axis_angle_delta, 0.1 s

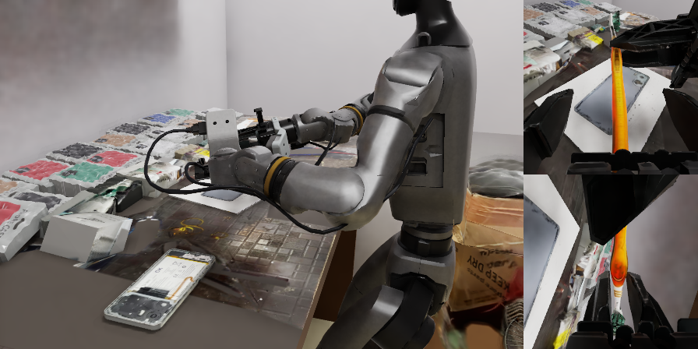R 338 51 101, 84 49 -22, 9 28 96, 15. L 312 99 86, 48 -84 -24, -85 -52 12, 82. Camera -87 790 339, 41 -85 -33, -90 -43 1

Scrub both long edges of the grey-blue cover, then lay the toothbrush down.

right position: 0.0 0.0 0.0; gripper: 0.0
left position: 0.0 0.0 0.0; gripper: 7.7
